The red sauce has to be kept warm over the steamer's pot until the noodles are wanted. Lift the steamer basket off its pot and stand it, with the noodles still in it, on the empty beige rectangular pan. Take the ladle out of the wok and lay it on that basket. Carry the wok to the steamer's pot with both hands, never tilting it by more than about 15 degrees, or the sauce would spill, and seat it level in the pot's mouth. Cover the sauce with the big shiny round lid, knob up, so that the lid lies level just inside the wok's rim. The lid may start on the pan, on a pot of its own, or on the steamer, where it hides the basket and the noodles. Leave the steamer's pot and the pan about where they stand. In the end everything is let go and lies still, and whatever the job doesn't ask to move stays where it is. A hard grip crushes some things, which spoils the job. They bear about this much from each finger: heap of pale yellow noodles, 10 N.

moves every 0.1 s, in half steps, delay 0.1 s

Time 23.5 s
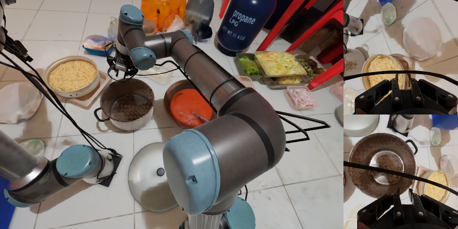C562 R452639372469595504405469503033 L330643388528596491408529526033

R741516423504448479505 L477450366
R741520423506448478500 L479456376
R739524422506448478505 L483464395
R739528422506448478500 L485472411
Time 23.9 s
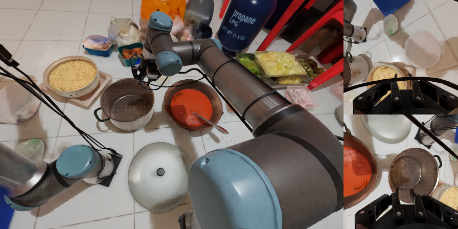C562 R481640364477597501404478482040 L327637372528596491408529526036

R739530422504450479500 L489478433
R739532422504450479500 L491484449
R739532422504452481500 L495490466
R739532422504454481500 L495494479
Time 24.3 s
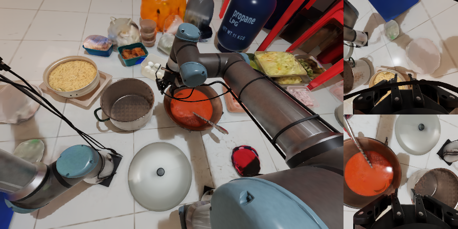C562 R507643356485599499408486464043 L326634364528596491408529526036

R737532422502456483500 L497496488
R737532422502458483500 L498498492
R724536427503462485500 L499498496
R710538430503466487500
